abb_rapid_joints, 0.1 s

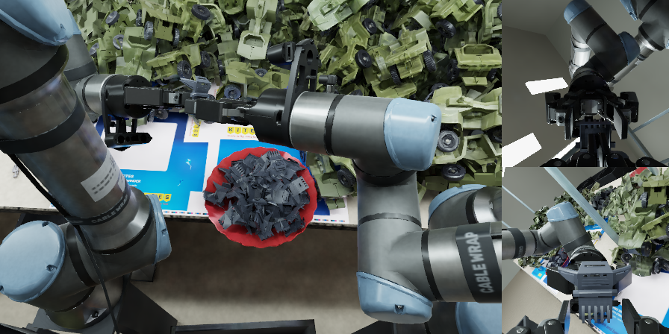R joints -2 -75 -145 19 72 50, 231 109 331, 33 88 -33, 59 -47 -65, 52. L joints -61 -96 -126 -165 49 -27, 245 133 329, -28 -90 34, 61 -44 -66, 6. Camera -118 -10 731, 53 7 -85, 12 -99 -1
T_ROB_R: MoveAbsJ [-1.8,-75.0,-144.6,19.5,72.4,50.0], vmax, fine, tool0;
T_ROB_R: g_MoveTo 51.5;
T_ROB_L: MoveAbsJ [-61.4,-96.1,-125.9,-165.0,49.1,-26.7], vmax, fine, tool0;
T_ROB_L: g_MoveTo 6.1;

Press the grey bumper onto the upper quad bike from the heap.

T_ROB_R: g_MoveTo 11.7;
T_ROB_L: g_MoveTo 0.0;
